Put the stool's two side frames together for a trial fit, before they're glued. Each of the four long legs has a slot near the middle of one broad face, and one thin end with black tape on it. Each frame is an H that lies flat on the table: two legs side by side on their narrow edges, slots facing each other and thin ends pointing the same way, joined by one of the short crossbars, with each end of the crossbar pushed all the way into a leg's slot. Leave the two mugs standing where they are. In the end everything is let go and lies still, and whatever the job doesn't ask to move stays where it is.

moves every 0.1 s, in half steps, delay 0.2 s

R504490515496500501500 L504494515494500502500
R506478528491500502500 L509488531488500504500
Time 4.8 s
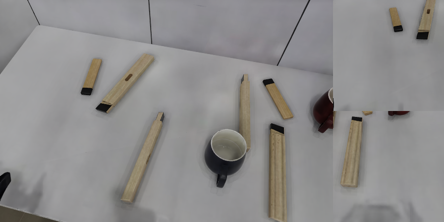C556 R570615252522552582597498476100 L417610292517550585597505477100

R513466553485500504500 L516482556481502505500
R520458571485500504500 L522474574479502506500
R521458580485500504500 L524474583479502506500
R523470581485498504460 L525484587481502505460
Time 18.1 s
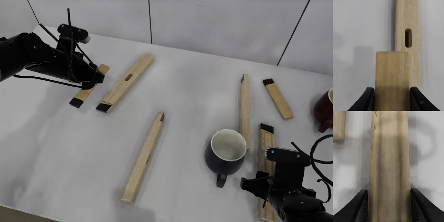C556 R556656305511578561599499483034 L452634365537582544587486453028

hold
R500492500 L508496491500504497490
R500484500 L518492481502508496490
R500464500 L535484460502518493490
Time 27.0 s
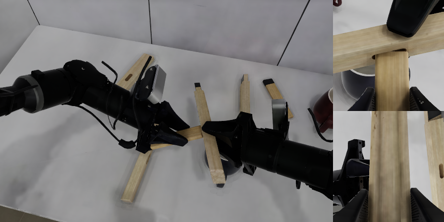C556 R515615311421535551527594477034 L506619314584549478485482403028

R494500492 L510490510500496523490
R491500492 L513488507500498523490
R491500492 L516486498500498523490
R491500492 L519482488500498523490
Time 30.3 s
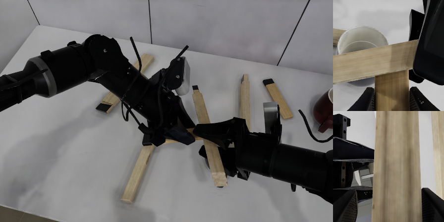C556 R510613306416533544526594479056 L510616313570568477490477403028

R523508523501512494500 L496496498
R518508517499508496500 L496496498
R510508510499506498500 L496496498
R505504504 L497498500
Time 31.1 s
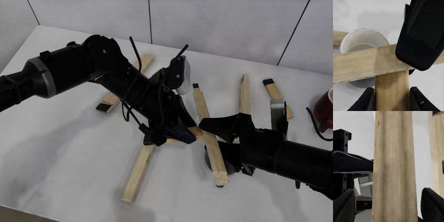C556 R515613310420534550527594479056 L510616313570568477491478403028

R540478479502498503500
R534478491505500504500
R529476505510500503500
R529472511511500501500
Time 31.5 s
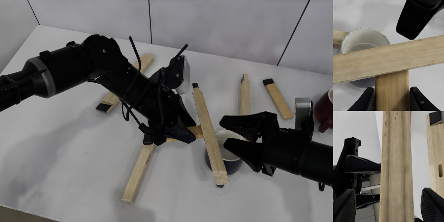C556 R523609309422533553526594480056 L509616313570568478491478403028

R527466515516500501500 L502498496501502502490
R528466516516500501500 L507498492
R523468517513500500500 L525496470503506510490
R522470518513498500500 L542496447508510519490
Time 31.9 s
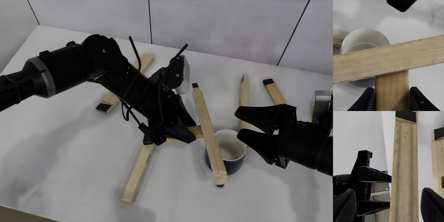C556 R529605312424529557526596486056 L509616314570568478491477403028

R513478513508498501500 L542500447508508519490
R510482513508496501500 L545506447510506520490
R509482511507496499500 L551508448515504519490
R508480514509494498500 L560506443519504521490
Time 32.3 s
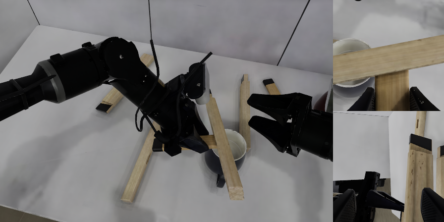C556 R533601315425526561527596492056 L515614306564573477489479403028

R505484509507494499500 L546506462517502515490
R499488508506492498500 L551508468519500511490
R497490510505492496500 L558512467522500508490
R497488512506492495500 L572514459526498508490
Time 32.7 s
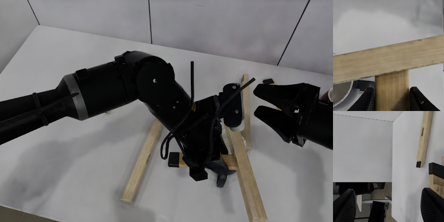C556 R535597318425524562528596497056 L523614297556580480487485402028

R498494507504492495500 L556510471521498504490
R492498506501490494500 L557520479518498501490
R488500507502488493500 L562530479519500498490
R485498509502486493500 L575538472523502497490
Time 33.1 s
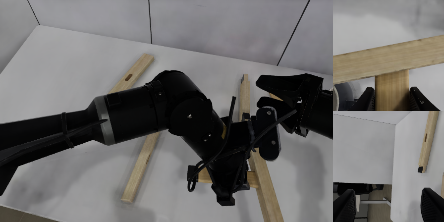C556 R536595321425523562531595501056 L532616290551585488487493401028

R485500504499488496500 L558528480518502497490
R481502502499488496500 L551536484512502496490
R477504503498488494500 L549548485508502494490
R474504505499486493500 L557560481507502492490
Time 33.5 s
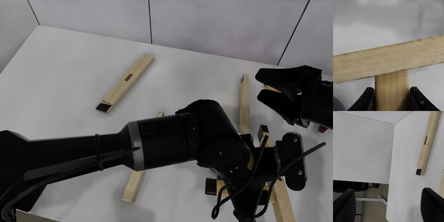C556 R536593324424525561534594504056 L540622286550586493485501401028

R480506503498488494500 L545548483505502494490
R478506504498490494500 L535556483502502493490
R475508507497488492500 L528566481497500492490
R472508509497488492500 L530572480494500492490
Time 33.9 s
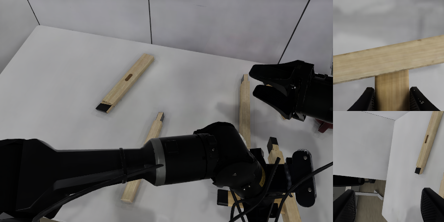C556 R534593325423526558537593507056 L546630283551586493485501401028

R470510510497488492500 L522576480494500492490
R470510510497488492500 L516568485498500494490
R471510512497490492500 L513558490501500494490
R479510509497494492500 L512538493502502493490
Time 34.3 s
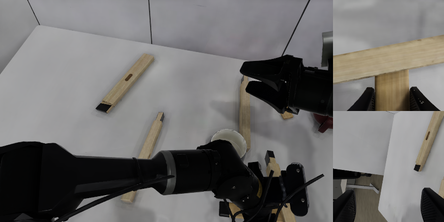C556 R530593327420529553540591510056 L548643281553584490487497401028

R482510509497494492500 L511530494504502495490
R482510509497496492500 L511526494504502495490
R483510511496496495500 L510528497
R485512509496496495500 L508528497
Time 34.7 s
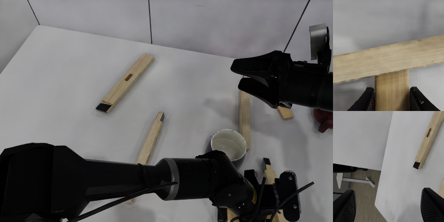C556 R527593329419532550543589512056 L549649280554583490487496401028

R485510509496496495500 L508526497
R486510508496496495500 L506520498
R487510510496498495500 L506518498
R489510511498498494500 L506516498
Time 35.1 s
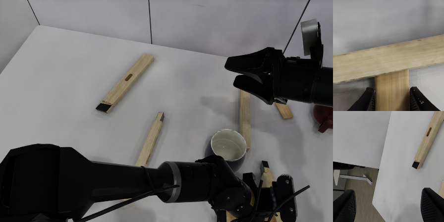C556 R525593330419533549544589513056 L549652280554583490487496401028

R490510510 L506514498
R492508506 L506514498
R494508502 L503512498
R496508501 L503512498
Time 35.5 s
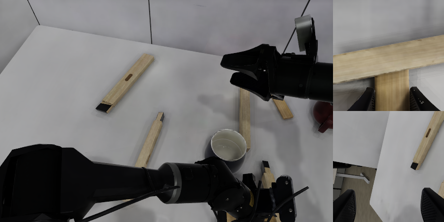C556 R524593332420535548546588514056 L549653280555583490487497401028

R496508501 L503512498
R496508501 L503512498
R497508500 L502512496
R497506500 L500510497
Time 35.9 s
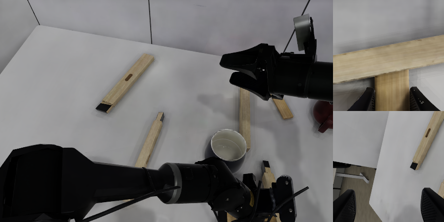C556 R523594332420535548546588513056 L549653280556583490487497401028

R500502500 L500510497
L499510496
L499510498
L498510497
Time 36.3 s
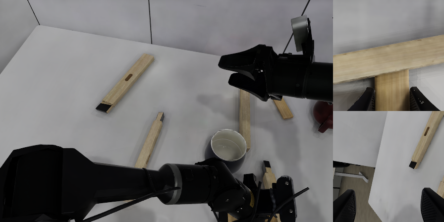C556 R523594332420536547547588513056 L550653280556582491487498401028

L498508497
L498508497
L496508498
L496508498
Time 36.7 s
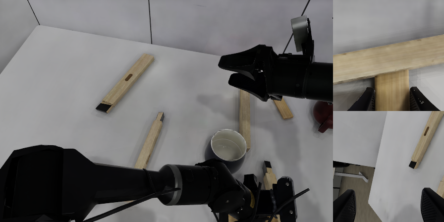C556 R523594332420536547547588512056 L550653280557582491486499401028

L496506498500500503524
L496506498500500503524
L496506498500500503520
L500492503
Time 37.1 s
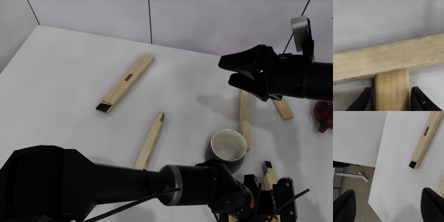C556 R523594332420536547547588512056 L550654280556582491486498401039

L499490506
L499490506
L499490506
L499490506
L499490506
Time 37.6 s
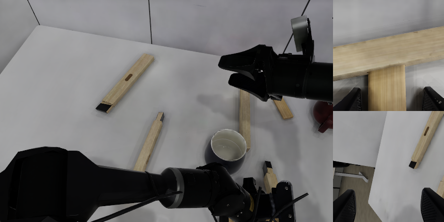C556 R523594332420536547547588512056 L550655279555583491486498401050

L492476506
L486460505
L476440506
L469426506499498498500
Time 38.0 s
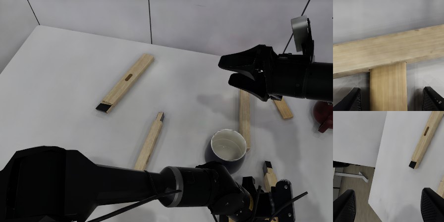C556 R523594332420536547547588512056 L549654279555583491486498401050

L463426508496490501500
L462430509491484502500
L459438509490478503500
L457442510487476503500
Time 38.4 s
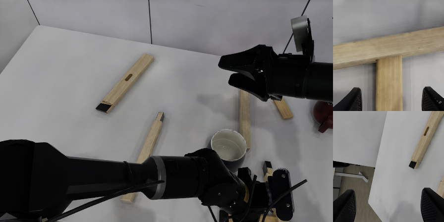C556 R523594332420536547547588512056 L544643280555583491489497401050

L456446512487472503500
L456446512487472503500
R500502500 L453448514488470504500
R500506500502498499500 L450450514488472504500
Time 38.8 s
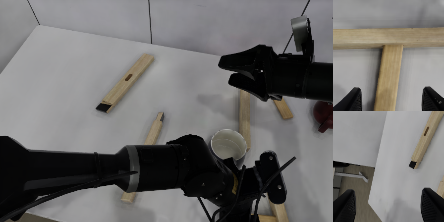C556 R523594332420536547547588512056 L537634282555583493503490401050

R503520490508490491500 L448454515491470505500
R502536480513482485500 L445456514491470505500
R506548455517476477500 L444460516492470503500
R507558431518472471500 L444462516494470502500
